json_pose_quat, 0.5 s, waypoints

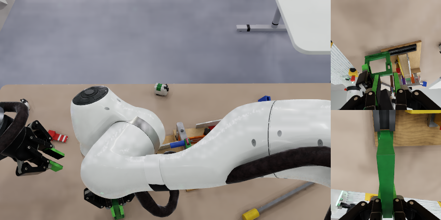R 285 162 63, -26 -5 -96, 21 -98 0, 15. L 367 301 163, 2 -55 -84, 100 4 0, 28. Camera -13 47 836, 62 -1 -79, -2 -100 0
{"right": {"position": [0.285, 0.162, 0.063], "rotation": [0.013, 0.986, 0.104, -0.132], "gripper": 0.015}, "left": {"position": [0.367, 0.301, 0.163], "rotation": [0.207, 0.665, 0.690, -0.196], "gripper": 0.028}}

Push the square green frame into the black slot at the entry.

{"right": {"position": [0.293, 0.164, 0.062], "rotation": [0.014, 0.986, 0.105, -0.132], "gripper": 0.000}}
